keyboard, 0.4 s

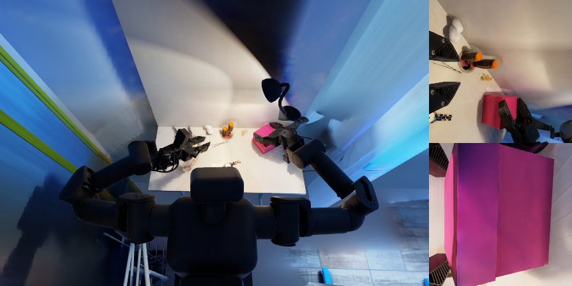R 239 1091 666, -48 55 69, -82 1 -57, 100. L -44 1008 543, 66 50 57, 65 0 -76, 29. Camera 1173, 0 88 47, 100 0 0

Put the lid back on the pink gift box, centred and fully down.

R> d1 f12 l1 z3
